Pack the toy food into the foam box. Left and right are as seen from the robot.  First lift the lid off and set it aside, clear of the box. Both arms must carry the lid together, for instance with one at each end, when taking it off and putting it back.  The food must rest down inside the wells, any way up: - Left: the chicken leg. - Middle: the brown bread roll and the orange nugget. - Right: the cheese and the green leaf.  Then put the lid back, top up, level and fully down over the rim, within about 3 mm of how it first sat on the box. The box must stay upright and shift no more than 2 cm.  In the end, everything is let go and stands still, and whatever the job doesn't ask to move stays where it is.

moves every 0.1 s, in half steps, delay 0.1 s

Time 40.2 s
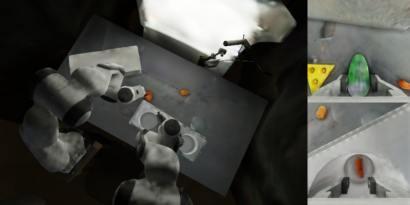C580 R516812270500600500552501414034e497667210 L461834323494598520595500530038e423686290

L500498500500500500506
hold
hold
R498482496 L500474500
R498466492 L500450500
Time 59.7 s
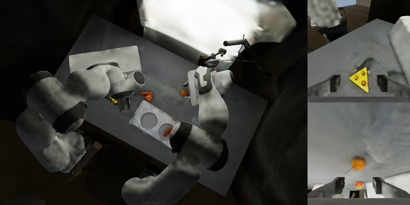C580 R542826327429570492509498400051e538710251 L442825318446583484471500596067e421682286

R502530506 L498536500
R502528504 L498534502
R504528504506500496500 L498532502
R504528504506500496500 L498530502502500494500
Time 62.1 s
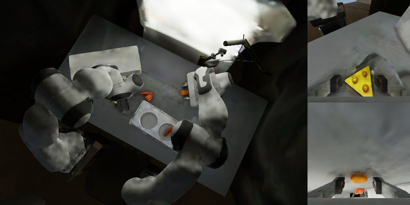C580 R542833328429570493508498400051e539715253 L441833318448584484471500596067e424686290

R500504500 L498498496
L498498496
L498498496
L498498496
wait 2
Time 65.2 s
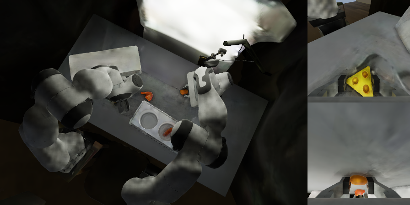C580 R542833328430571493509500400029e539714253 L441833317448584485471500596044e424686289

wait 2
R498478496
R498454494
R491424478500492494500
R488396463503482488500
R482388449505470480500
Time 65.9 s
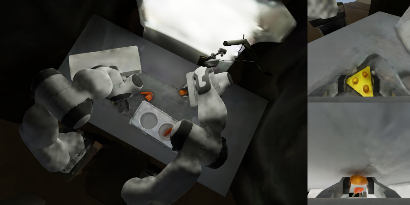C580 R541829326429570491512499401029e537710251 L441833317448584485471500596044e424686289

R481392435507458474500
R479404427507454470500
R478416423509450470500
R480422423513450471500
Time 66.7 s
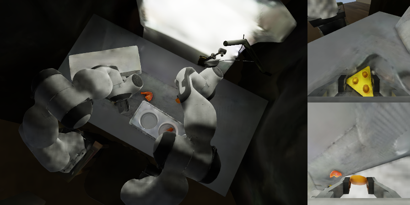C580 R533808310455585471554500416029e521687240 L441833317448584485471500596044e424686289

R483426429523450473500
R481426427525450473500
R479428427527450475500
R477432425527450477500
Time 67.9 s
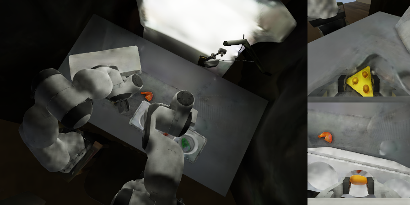C580 R521791281493598484595502469029e494666202 L441833317448584485471500596044e424686289

R482496451522468491500
R488496463518478493500
R489496471518480493500
R493498478518482495500
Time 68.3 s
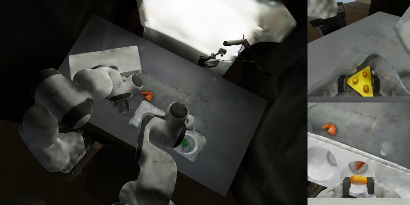C580 R519792275496599489598501481029e490666195 L441833317448584485471500596044e424686289

R495500482516484495500
R497500482516486497500
R497498484514486497500
R499498486514488497500
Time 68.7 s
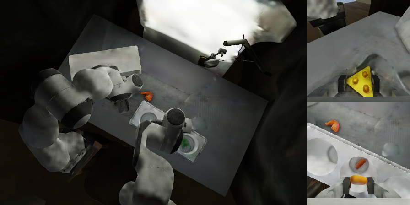C580 R517793272498600493599501489029e488666191 L441833317448584485471500596044e424686289

R497498486514488497500
R498496490514490497500
R500494494512492497500
R502492498510494496500
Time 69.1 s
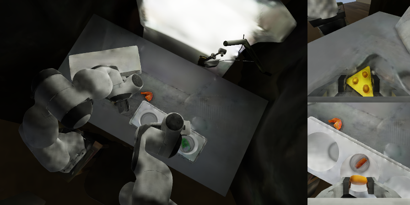C580 R516794270498600496600502493029e487666189 L441833317448584485471500596044e424686289

R504490502510496496500
R506490504508498496500
R506490504508498496500
R506490504508498498500
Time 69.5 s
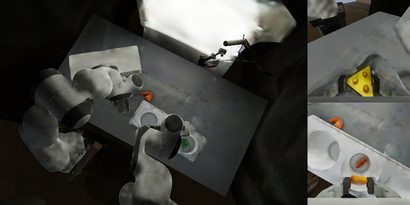C580 R516794269499600497600501495029e487666188 L441833317448584485471500596044e424686289

R506490504508498498500
R506490504508498498500
R504490504508500496500
R504490504508500496500
R504492502506500496500
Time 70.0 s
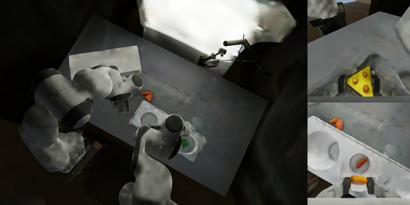C580 R516794269499600497600501495029e487666188 L441833317448584485471500596044e424686289

R502494502
R502494502
R502494502
R502494502
R502494502
R502496502
R502496502
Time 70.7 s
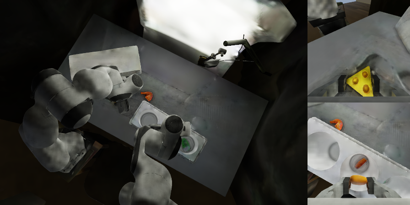C580 R516794269499600498600501495029e487666187 L441833317448584485471500596044e424686289

R502496502
R502496502
R502496502
hold
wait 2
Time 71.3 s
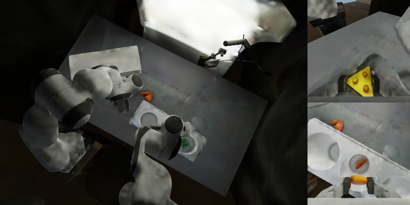C580 R517793270499600499600501495029e487666187 L441833317448584485471500596044e424686289

hold
hold
hold
hold
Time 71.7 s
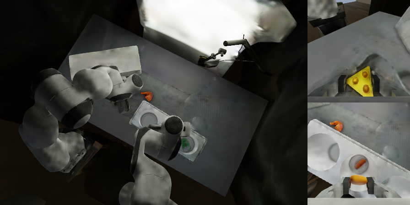C580 R517793270500600500600500495029e486666186 L441833317448584485471500596044e424686289

hold
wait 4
R504526500
R506550502
R506550502
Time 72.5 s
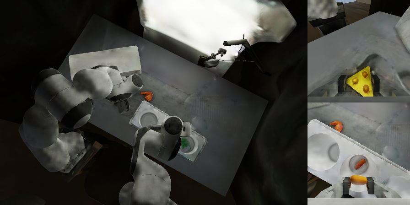C580 R517794270501600501600499495029e487666188 L441833317448584485471500596044e424686289

R504560502
R502562506
R502560506
R500548506
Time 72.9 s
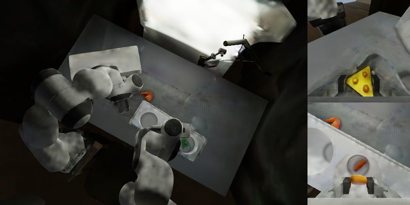C580 R517800269501600502600500494029e490666194 L441833317448584485471500596044e424686289

R500544504
R502538504
R502534504
R502534504
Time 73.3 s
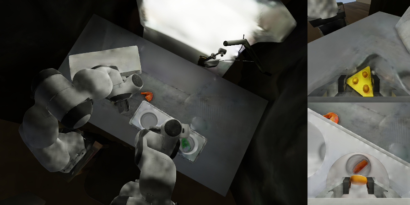C580 R517806269500600501600500494029e493666201 L441833317448584485471500596044e424686289

R500532504
R500532504
R498532504
R498526504
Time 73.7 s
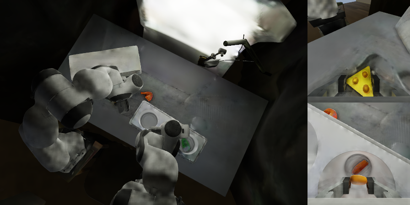C580 R517809269500600501600500496029e495666205 L441833317448584485471500596044e424686289

R498520506
R498516506
R498512508498502500514
R498510508498502500509
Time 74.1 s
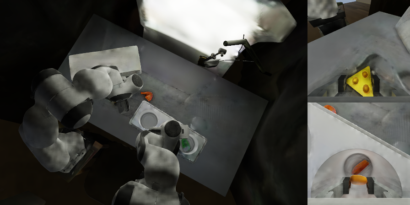C580 R517811268500600501600500496031e496667207 L441833317448584485471500596044e424686289

R498508508498502500505
R500508508
R500508508
R500508508
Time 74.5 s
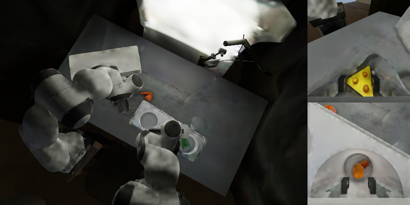C580 R517811268500600501600500496034e497667207 L441833317448584485471500596044e424686289

R500508508
R500508508
R500508508
R500508508
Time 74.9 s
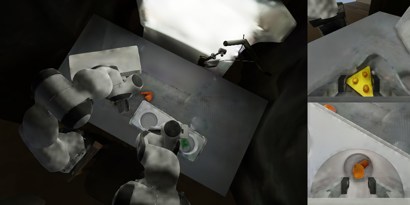C580 R517811268500600501600500496034e497667208 L441833317448584485471500596044e424686289

R500506506
R502504504
hold
hold
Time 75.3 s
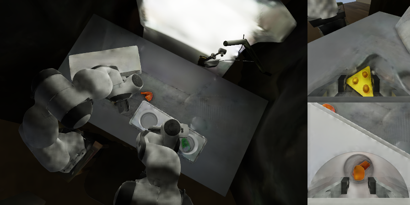C580 R517812269500600500600500495034e498667209 L441833317448584485471500596044e424686289

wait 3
R500480496
R498462492
R498434490
R497408488
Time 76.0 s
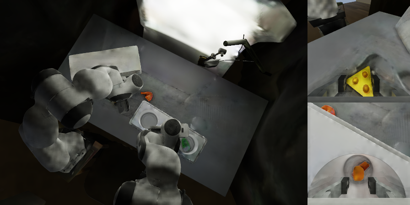C580 R518810269500600500600500494034e496667206 L441833317448584485471500596044e424686289

R495388488
R493400488
R504400492500510502500 L500476500
R516404495498524504500 L500452500
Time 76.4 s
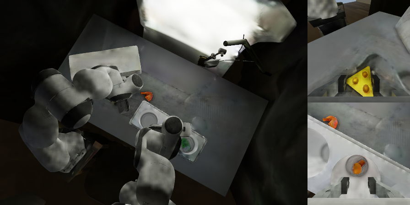C580 R519797270502600500600498492034e489666193 L441833317448584485471500596044e423685288

R530404499498540506500 L500410500500506498500
R540404504496550506500 L498372498500510498500
R544404508496554508500 L496342496500518494500
R542408510496556508500 L494324492500524492500
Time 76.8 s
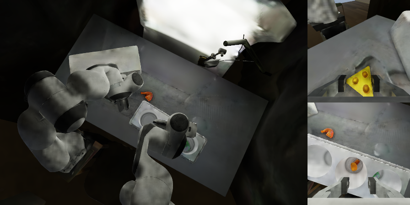C580 R525785271502600498596498471034e484667184 L442822319449585488474498597044e417679282

R542408510496556508540 L497320482498528490500
R540410512496556508540 L501320474498530490500
R538410512496556510529 L518346461499532488500
R538410512496556510507 L534370452497532488500
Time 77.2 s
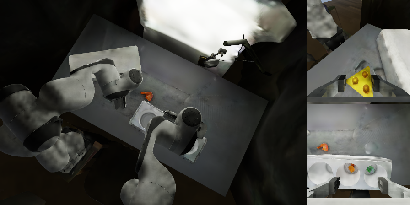C580 R532774274500600497586498448073e481667183 L444801319452587495486498599044e404670270

R538410512495556512500 L549404440496532490500
R535408514495556512500 L555430436494530492500
R535410516495556512500 L561454435494530492500
R535410520495556512500 L565468437492530492500
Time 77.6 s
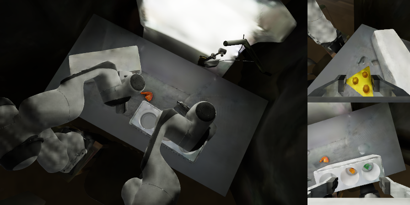C580 R542760276498600496564498424076e481667184 L454786312458591504503497600044e395666259

R535414522497556514500 L569478441492530492500
R535414524497554516500 L575482443492530492500
R535416524497554516500 L580486448492530490500
R535414526499554516500 L584490448492530490500
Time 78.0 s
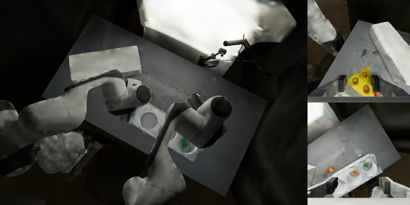C580 R549748278495600496540498408076e482667187 L464783303463592509517497598044e394666257

R535414526499554516500 L588496448490528490500
R535412528499554516500 L590500448490528490500
R533412528499554518500 L592502448490530490500
R533410528501554518500 L592504448490530492500
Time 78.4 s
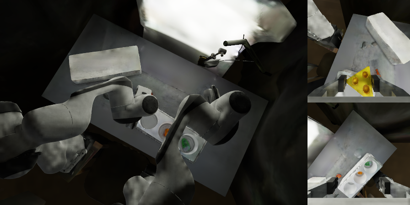C580 R556738281493600498516499401076e485666190 L474782297469594513529497596044e396666256

R535410528501554516500 L592504448488530491500
R535410528503554516500 L594504448488530491500
R533410530503552516500 L594504448488530491500
R533408530503552516500 L594504448488530491500
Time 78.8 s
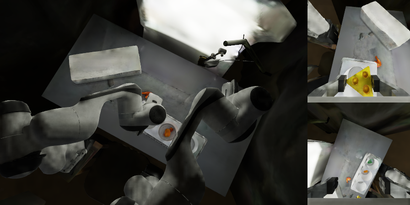C580 R565726283490599502486500401076e489666194 L486782289476596515543497590044e401667257

R517430525503536516500 L595504446486530493500
R501454518501520514500 L595506446486530493500
R487474513501506512500 L597508446486530493500
R480484509501500512500 L597510446486530493500
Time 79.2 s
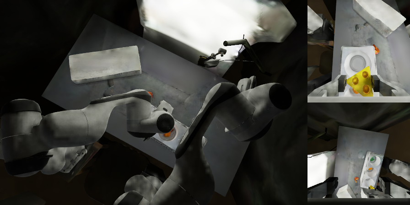C580 R571718286488599505466501406076e493666197 L499782280484598515557497582044e407669258

R476486507502498510500 L597514446486530493500
R474484505502496510500 L597516446486530493500
R474484505504496510500 L597518446486530493500
R474484505504496510500 L597520446486532495500
